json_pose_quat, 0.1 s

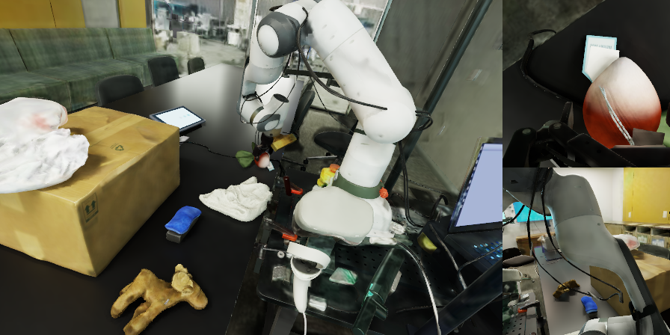R 337 -410 58, 10 -25 -96, 52 84 -16, 90. Camera 185 661 647, 16 -84 -52, -95 -28 16
{"arm": {"position": [0.337, -0.410, 0.058], "rotation": [0.081, 0.261, 0.956, -0.108], "gripper": 0.090}}

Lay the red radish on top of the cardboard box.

{"arm": {"position": [0.343, -0.412, 0.050], "rotation": [0.087, 0.254, 0.958, -0.099]}}
